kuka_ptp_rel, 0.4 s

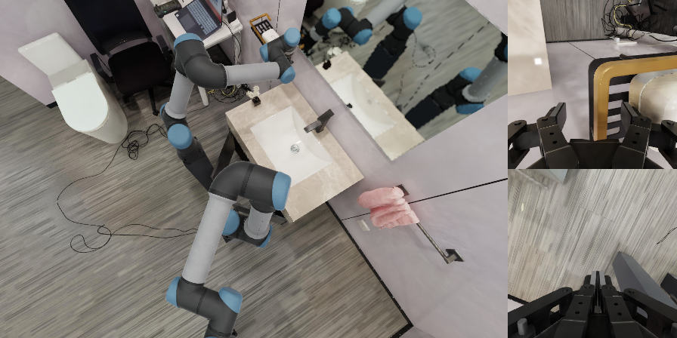R joints -320 -108 117 -99 -90 17, -187 -581 804, 0 0 -100, -40 92 0, 1. L joints -186 -61 81 -120 -67 -182, 735 401 740, 21 37 -91, 0 93 38, 60. Camera 62 -388 1848, 15 25 -96, 86 -51 0

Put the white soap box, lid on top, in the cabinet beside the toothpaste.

R: GRIP(0.0)
L: PTP_REL {A1 1.68, A2 -1.21, A3 -4.72, A4 5.32, A5 -6.04, A6 1.10}
L: GRIP(60.3)
